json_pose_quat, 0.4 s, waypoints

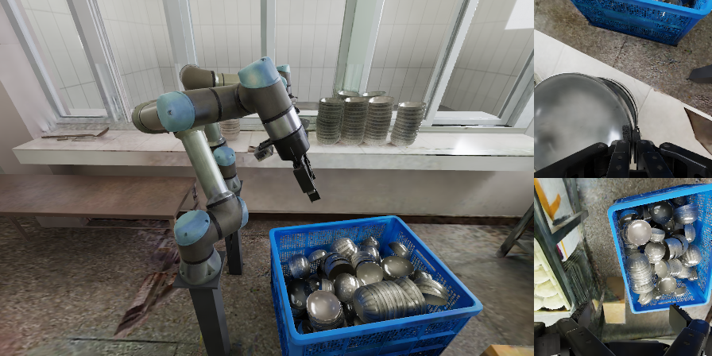R 372 -343 288, 46 -1 -89, 3 100 0, 88. L 352 574 181, 14 6 -99, -88 -44 -15, 5. Camera 269 -833 612, -3 86 -51, 100 3 0
{"right": {"position": [0.372, -0.343, 0.288], "rotation": [0.237, 0.017, 0.971, -0.002], "gripper": 0.088}, "left": {"position": [0.352, 0.574, 0.181], "rotation": [0.061, -0.848, 0.525, -0.045], "gripper": 0.005}}

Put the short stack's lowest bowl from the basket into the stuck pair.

{"left": {"position": [0.351, 0.574, 0.152], "rotation": [0.060, -0.848, 0.525, -0.045], "gripper": 0.000}}
